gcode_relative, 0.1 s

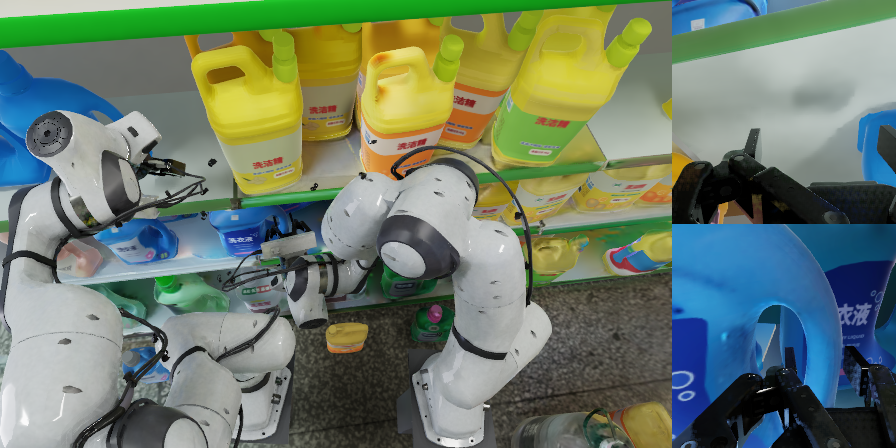R 402 204 123, 93 31 -20, 31 -95 0, 42. L 355 444 399, 47 -1 -88, 4 100 0, 87. Camera -183 47 1138, 49 1 -87, 3 -100 1

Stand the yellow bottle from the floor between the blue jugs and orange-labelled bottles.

T1 G91 G1 X-9.9 Y-3.1 Z1.5 A0.0 B0.1 C-0.5 S42.2
